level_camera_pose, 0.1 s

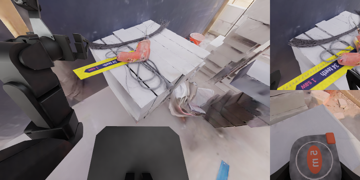R 967 313 -15, 79 60 10, 13 -1 -99, 62. L -218 177 298, 9 36 93, 100 -1 -9, 99. Base. Camera 955, 0 87 50, 100 -1 0
R742578246579560510513499401062 L445544324509536593600499491099 B500500500

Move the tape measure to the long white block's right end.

R744578245580560509512498401044 L445540325509533594600499491099
